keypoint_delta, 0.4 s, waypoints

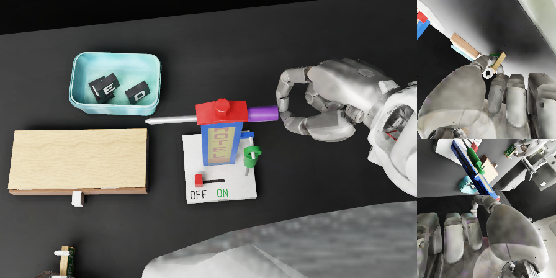R 102 625 245, -61 79 -2, 5 0 -100, 0, tips -37 -92 189, -38 -95 189, -24 -79 96, -4 -83 91, 16 -88 80. L -248 844 21, 5 75 66, -100 0 7, 9, tips -40 85 192, -41 102 193, -25 76 99, -5 79 94, 14 82 84. Camera 871, 0 95 31, 100 0 0

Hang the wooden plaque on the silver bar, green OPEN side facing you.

R501501501498498498499498498i500500500l500500500 L500481500504500501495500501
